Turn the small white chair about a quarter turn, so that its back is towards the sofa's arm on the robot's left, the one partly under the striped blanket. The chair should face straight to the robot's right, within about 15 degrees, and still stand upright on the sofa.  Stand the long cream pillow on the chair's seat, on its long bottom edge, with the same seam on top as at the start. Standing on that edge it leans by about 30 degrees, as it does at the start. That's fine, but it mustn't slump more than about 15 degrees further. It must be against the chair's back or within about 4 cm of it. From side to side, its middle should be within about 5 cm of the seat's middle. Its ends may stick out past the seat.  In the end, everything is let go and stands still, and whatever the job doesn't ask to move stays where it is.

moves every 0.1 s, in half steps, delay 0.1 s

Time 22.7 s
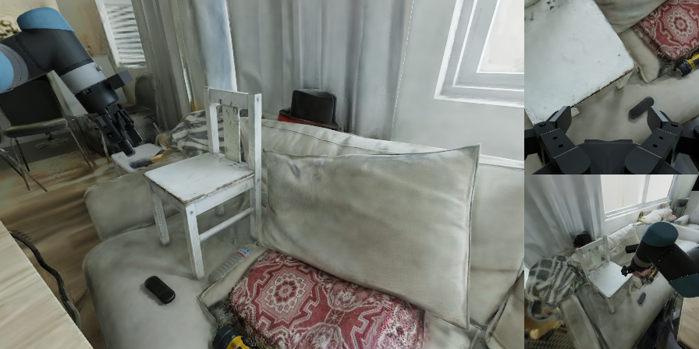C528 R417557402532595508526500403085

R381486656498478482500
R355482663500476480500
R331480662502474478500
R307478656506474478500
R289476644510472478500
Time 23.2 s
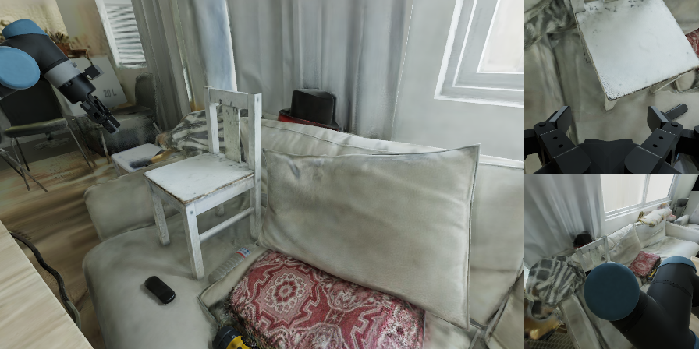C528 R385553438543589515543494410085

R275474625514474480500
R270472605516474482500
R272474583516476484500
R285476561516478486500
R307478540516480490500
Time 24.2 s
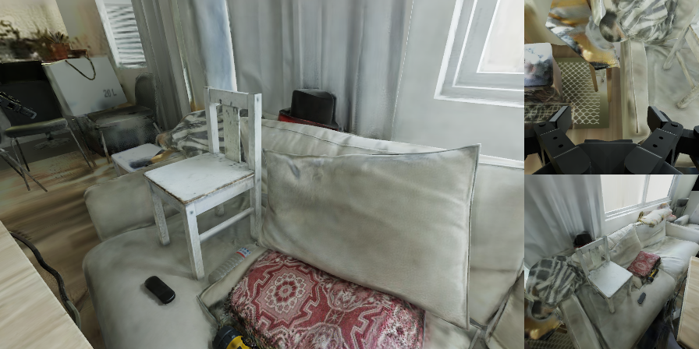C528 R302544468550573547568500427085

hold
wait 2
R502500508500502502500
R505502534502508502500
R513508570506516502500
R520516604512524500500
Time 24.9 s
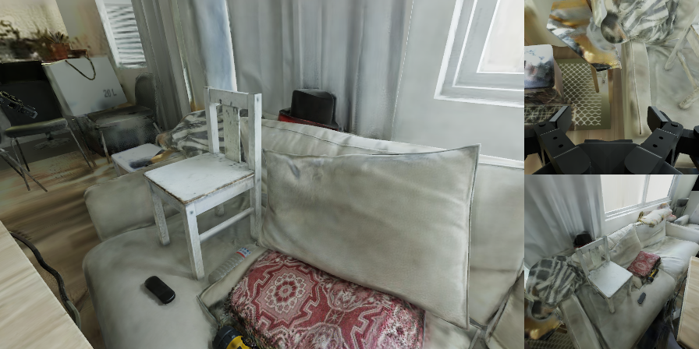C528 R303545473552572546565502424085

R527528629516530500500
R531544647518534500500
R537562655520536502500
R539578655522538500500
R541592647522538500500
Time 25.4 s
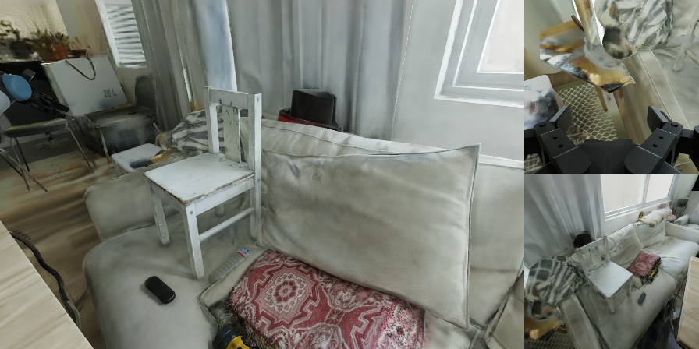C528 R309553503561567542545513412085

R541602633522538500500
R542608615522534500500
R538606595522530498500
R532594573518524498500
R527574551514520498500
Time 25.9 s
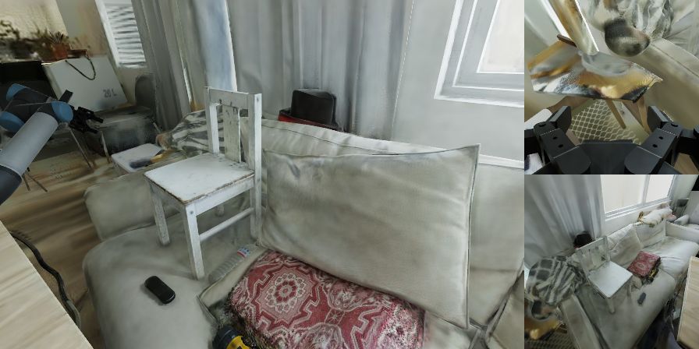C528 R317576530572560535521530407085

R519548528508512498500
R510524512504506498500
R506506502
R504498500
hold
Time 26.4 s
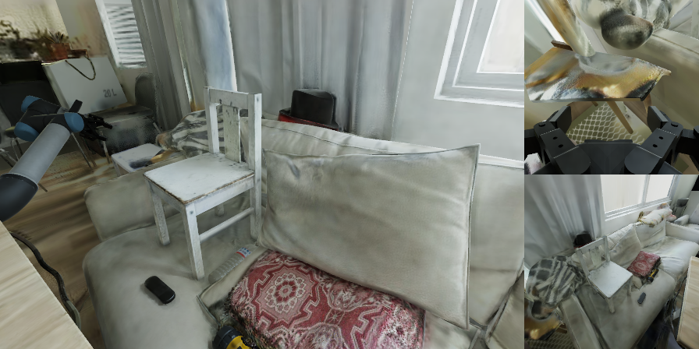C528 R319584535575557533515534407085

R502496500
hold
hold
hold
hold
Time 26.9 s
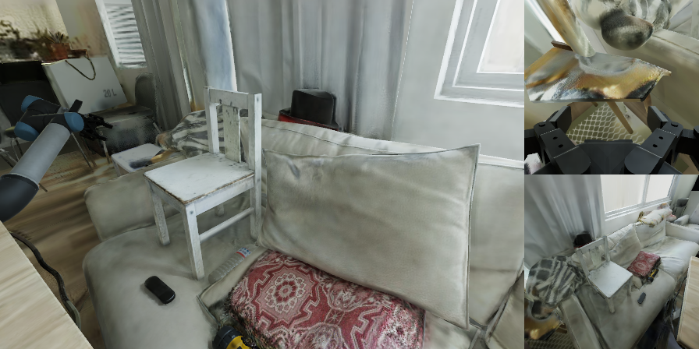C528 R320584535575557533514535407085

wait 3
R506462498510500502500
R518356484536502505500
R533222453570504507500
R525276455556504505500
R530238419566504505500
R535204377576504506500
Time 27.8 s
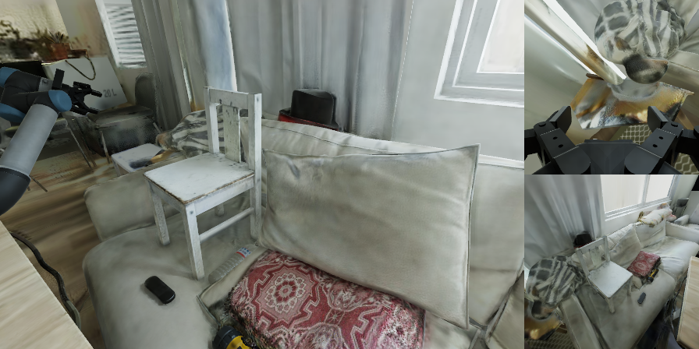C528 R324547529574546549511564424085

R528242389566502505500
R520298386552500503500
R514362412536500503500
R512386426530500501500
R503466476510500500500
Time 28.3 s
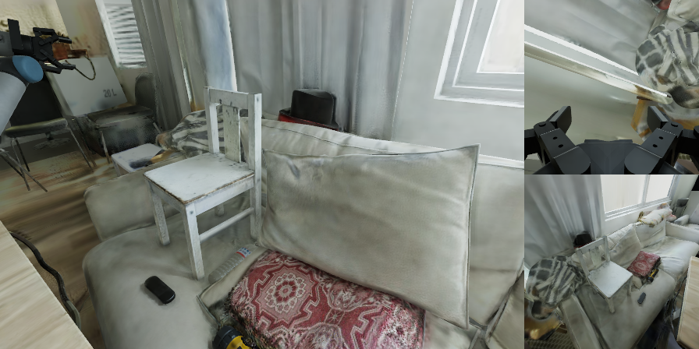C528 R330498506574523563507590458085

R498494494
R498492494
R498492494
R498490494
R498496496
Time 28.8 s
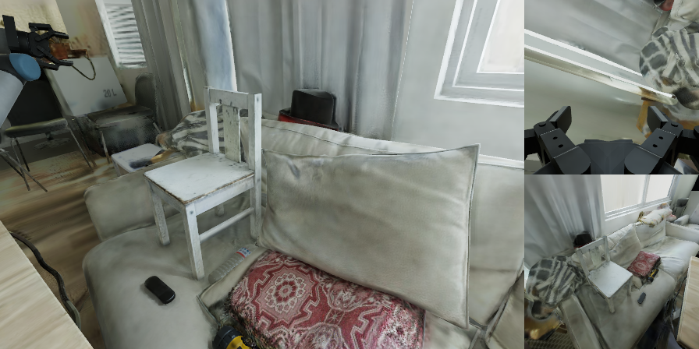C528 R330496504574522563507591460085

R498496498
hold
hold
hold
hold
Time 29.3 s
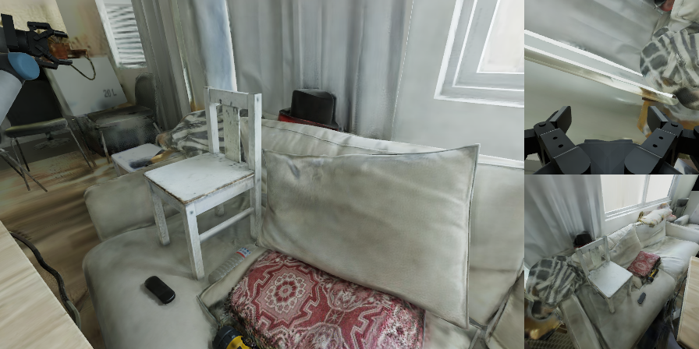C528 R330496504574521564507592461085

hold
R498522514492500500500
R489578548476498499500
R478656590454498497500
R468730617436496495500
R459782619422494492500
R472692573448496495500
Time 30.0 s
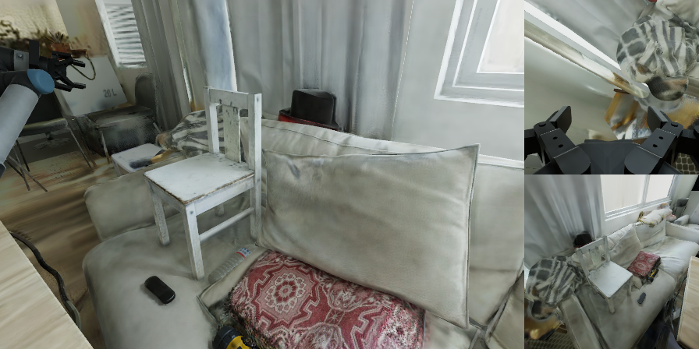C528 R326526520574539556510575434085

R471698559446496495500
R467720551440496493500
R457778551424494490500
R465722527440494493500
R480642512462496495500
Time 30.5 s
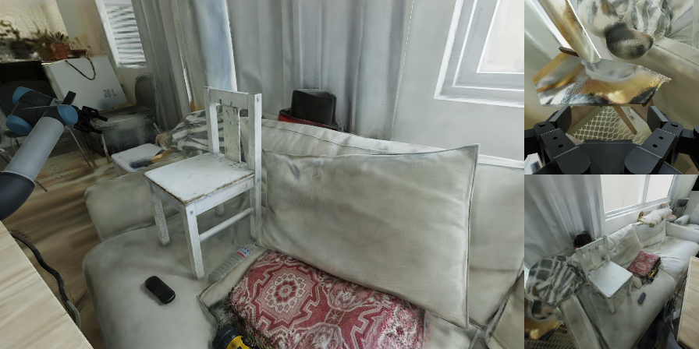C528 R317584534575559531517529406085

R492564504482498498500
R498518502
R500504502
R500506502
R500506500
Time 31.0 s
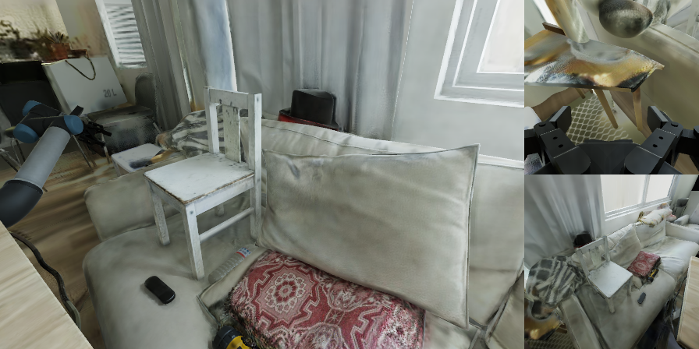C528 R316591534575560528518521404085

R500504500
hold
R500496500
hold
hold
